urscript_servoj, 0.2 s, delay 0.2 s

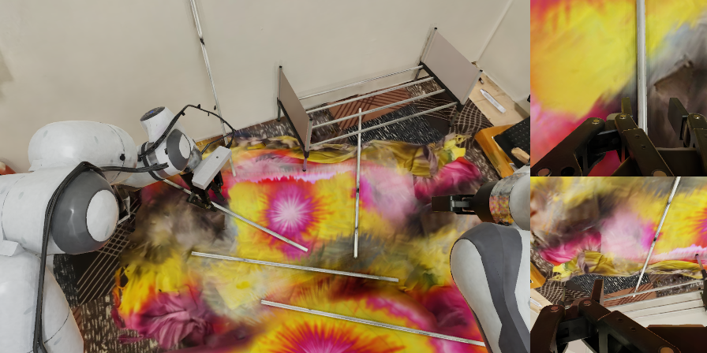R joints -4 -63 -8 -161 -3 127 -8, 349 -365 378, 48 -1 -88, 1 100 0, 88. L joints 8 31 -16 -114 -20 132 -54, 541 159 33, -21 -38 -90, -88 47 1, 38. Camera -2 -3 1009, 55 2 -84, 1 -100 -1
servoj([-0.0707, -1.0942, -0.1318, -2.8063, -0.0578, 2.2087, -0.1418]) # right
rq_move(0) # right
servoj([0.1369, 0.5327, -0.2779, -1.9982, -0.3546, 2.2970, -0.9488]) # left
rq_move(144) # left

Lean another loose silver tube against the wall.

servoj([0.1276, 0.5783, -0.2736, -1.9787, -0.3476, 2.3293, -0.9458]) # left
